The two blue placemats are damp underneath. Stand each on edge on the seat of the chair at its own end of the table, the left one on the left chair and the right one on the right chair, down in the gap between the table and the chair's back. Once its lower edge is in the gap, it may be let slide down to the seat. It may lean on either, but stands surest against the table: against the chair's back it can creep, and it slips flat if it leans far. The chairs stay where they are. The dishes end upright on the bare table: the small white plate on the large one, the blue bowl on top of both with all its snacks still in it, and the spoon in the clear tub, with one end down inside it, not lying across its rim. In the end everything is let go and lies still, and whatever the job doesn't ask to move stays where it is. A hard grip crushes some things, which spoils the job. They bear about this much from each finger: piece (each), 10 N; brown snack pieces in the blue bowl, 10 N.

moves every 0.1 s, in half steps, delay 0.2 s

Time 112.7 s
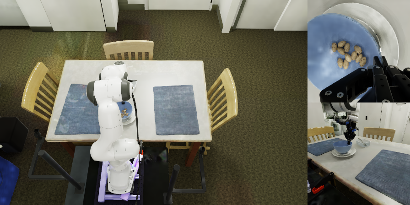C557 R442875490500596472500528596006e442734418

R500496500500500500520
R499468508500500500512
R499440517
R467430544509484508500
R434428565516468515500
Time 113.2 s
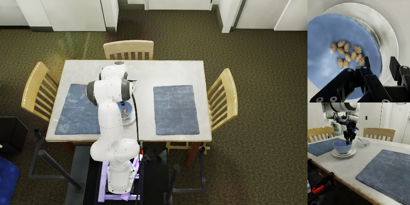C557 R441873491499596472500528596036e442733417

R394448582524448524500
R369468593529436530500
R357486600532430533500
R356496606533426535500
R359504612534426536500
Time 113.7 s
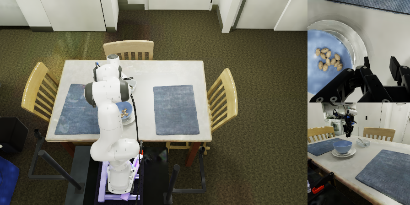C557 R423862505493599488470510595036e441733416

R361508618534424536500
R361510621534424536500
R362510625536424538500
R361510626536426538500
R359510628537426539500
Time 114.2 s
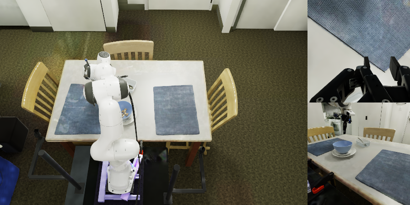C557 R395861523475597503431480570036e439739423

R359522630537426539500
R357534632537428539500
R374574620533438535500
R390610608528448532500
R423630585518462524500
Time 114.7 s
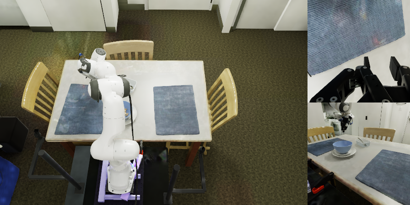C557 R367864543452587507416452523036e438759438

R447634570513474518500
R469602550509482511500
R483566536505488506500
R493534525504492502500
R497516518503492500500
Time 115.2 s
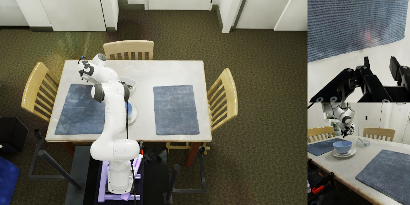C557 R359883550444583506418444511036e436780446

R501508513503492500500
R502510509503492500500
R504512505502492499500
R503514503500492500500
R503512503500492500500
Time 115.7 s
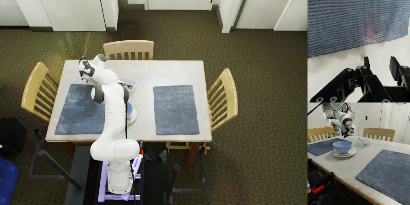C557 R358884552443582507419443510036e434785447

R503512503502492499500
R503510503
R501508502
hold
hold
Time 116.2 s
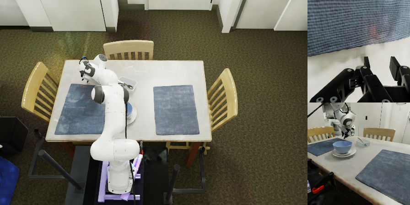C557 R359886553443582506418443507036e434786448

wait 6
R502502499
R502506499
R502508499
R502512499
R502514499
R502516499
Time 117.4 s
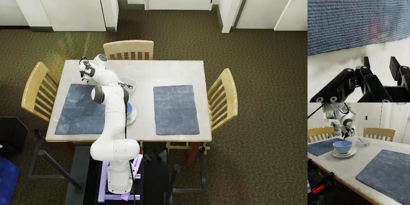C557 R358886553443582505418443507036e434787448

R501516502
R499514490
R500514479
R501516467
R502516456
R504514446
R506514437
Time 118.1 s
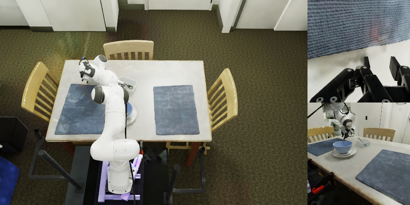C557 R358887552443582506418443506036e434786447

R508518432
R511512430
R512514429
R514516427
R515514429
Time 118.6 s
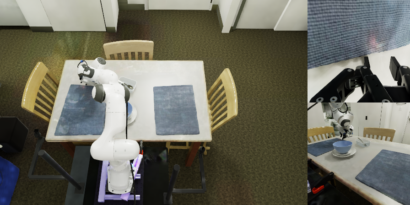C557 R356887546443582506418443506036e436781447

R516514427
R516514427e524450487
R519516418
R520512416
R520514422
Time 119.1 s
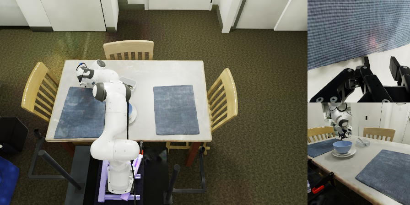C557 R356887540443582506418442505036e438776446

R520514435
R520516443
R519520449
R518520450
R517518456
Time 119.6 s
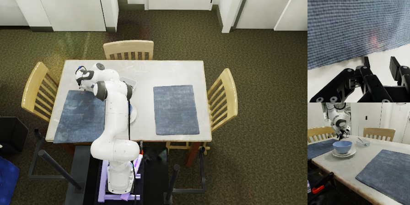C557 R356887533443582506418443505036e440771445

R519516455
R518510453
R517510456
R518512460
R518512466
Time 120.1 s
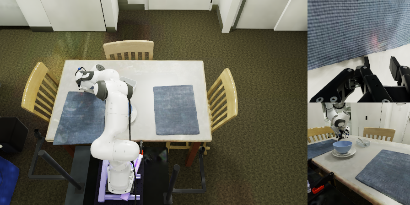C557 R356887530443582506418443505036e441770444

R518512471
R517512474
R517512474
R500500500500500500500
hold
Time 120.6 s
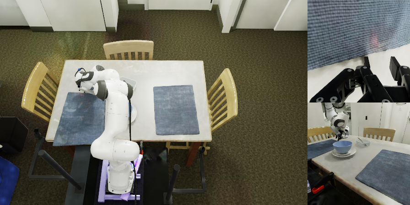C557 R356887528443582505418443505036e441769444

hold
hold
hold
hold
hold
hold
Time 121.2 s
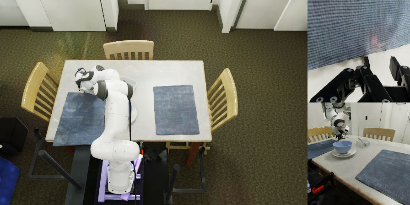C557 R356887528443582505418443505036e441768444

hold
hold
hold
hold
hold
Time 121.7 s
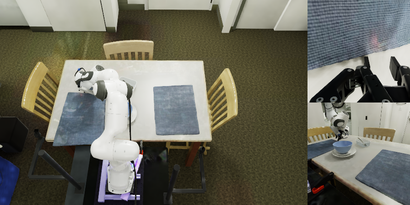C557 R356887528443582505418443505036e441768443

R506466492502498496524
R511432485502494490524
R531412450506480471520
R550404411511470451512
R570410379516462433500
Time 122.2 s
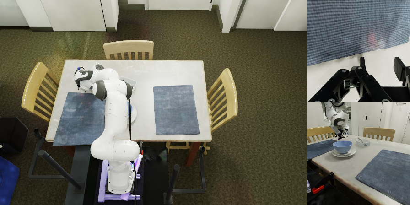C557 R356882528445583504417445502056e438763440

R581416361518460426500
R586424352521458424500
R590430350521458424500
R585442347523454429500
R575450345526450435500
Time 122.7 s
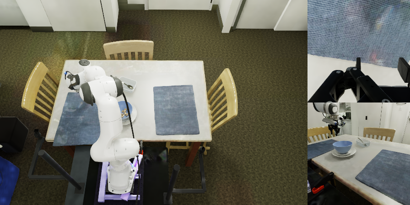C557 R366868509483598504406485471060e430741423

R555464341530444443500
R543476339529438448500
R523490334530432458500
R510500335531428465500
R495512338529422475500
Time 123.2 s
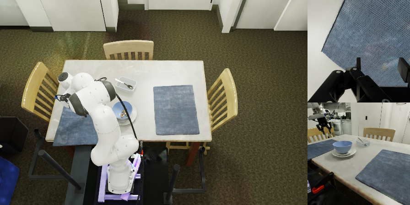C557 R374862480518596522429528436060e426727401

R479522338528418484500
R465532337523416490500
R455538338522416494500
R448542336519414497500
R444544337517414498500
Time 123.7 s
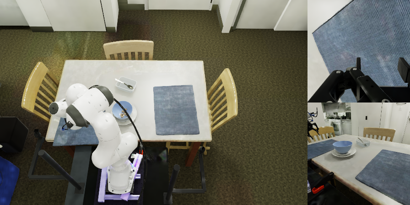C557 R370866455514588545469547417060e425722389

R444548337516416500500
R446550337513418499500
R461554351508438501500
R477556367504456499500
R491552392500474500500
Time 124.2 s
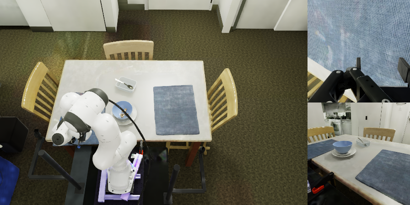C557 R361873429491582556514557419060e422722385

R499548411498484501500
R502540435497490503500
R504532449497494503500
R501524462495494504500
R499520469495494504500
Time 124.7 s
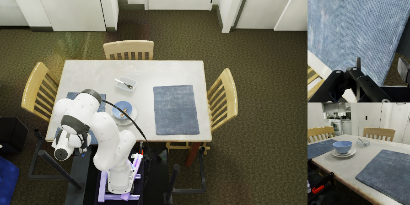C557 R360879416487581557522559422060e417723384

R499516474495494504500
R499514474495496504500
R499514474495496504500
R499514474495496504500
R500512479497496503500
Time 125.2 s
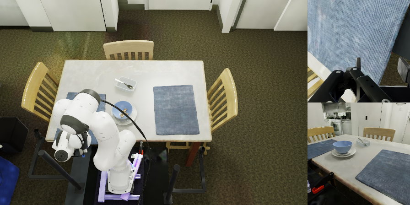C557 R360880415486581557522559422060e416724384

R501510486
R502504496
hold
R501500504
R501498504
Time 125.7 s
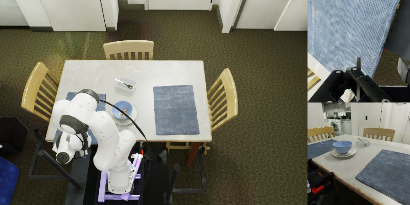C557 R360882412484582556523558422060e415724385

hold
hold
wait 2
R495518512
R491538526
R489552536
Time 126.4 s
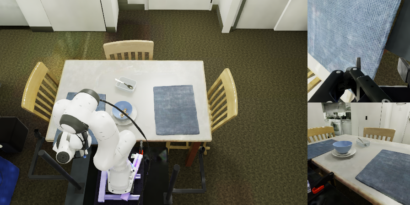C557 R360882412484581556523558422060e415725387

R486564539
R486558533
R487550525
R488536516
R489524512
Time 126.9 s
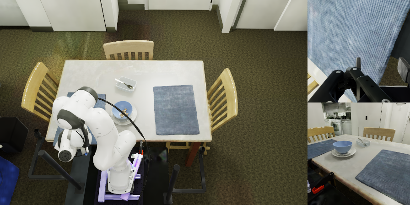C557 R359889418484581556524558422060e410729393

R491514508
R494510508
R495506507
R497506508
R497506505
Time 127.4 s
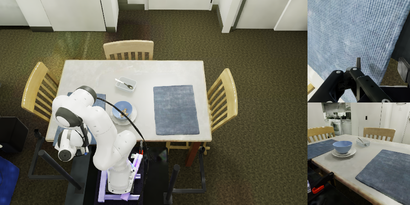C557 R358891419484582556523558422060e408732396

R497504503
hold
hold
hold
hold
